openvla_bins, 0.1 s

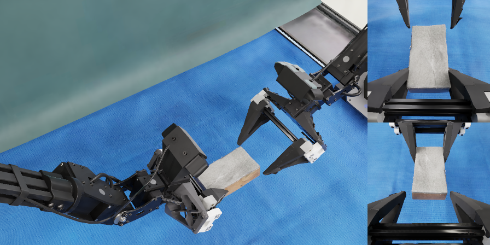R 129 57 751, -72 69 11, -55 -66 51, 69. L 55 104 739, 73 -5 68, 54 66 -53, 46. Camera 741, 0 -62 -78

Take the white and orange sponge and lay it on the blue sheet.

125 131 129 128 128 128 255 128 128 128 128 128 128 126
